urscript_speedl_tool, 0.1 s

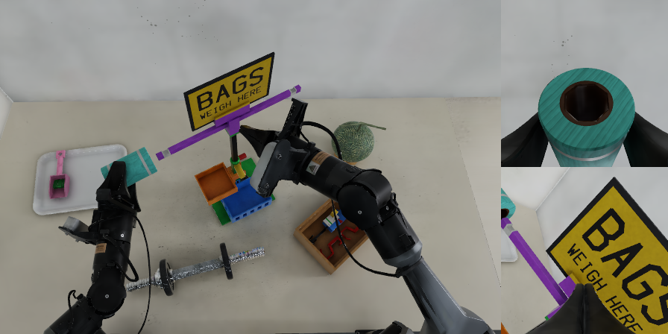R -3 562 333, -74 26 62, 34 -66 68, 0. L -241 669 301, 0 -1 100, -1 -100 -1, 54. Camera 1046, 0 90 43, 100 0 0

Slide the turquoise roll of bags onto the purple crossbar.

speedl(in_tool([0.000, 0.000, 0.000, 0.00, 0.00, 0.00]), a=5) # right
rq_move(255) # right
speedl(in_tool([0.000, 0.000, 0.000, 0.00, 0.00, 0.00]), a=5) # left
rq_move(223) # left
